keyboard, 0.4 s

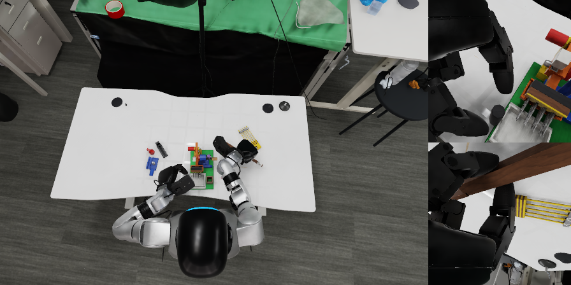R 118 1047 343, 0 100 0, 56 0 83, 17, tips 5 74 132, 3 99 127, -42 45 65. L -132 1026 220, 47 88 1, 5 -1 -100, 39, tips 12 -61 128, 11 -108 133, -36 -43 61. Camera 1091, 0 93 36, 100 0 0

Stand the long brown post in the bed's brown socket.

R> a1 x17 L> z6
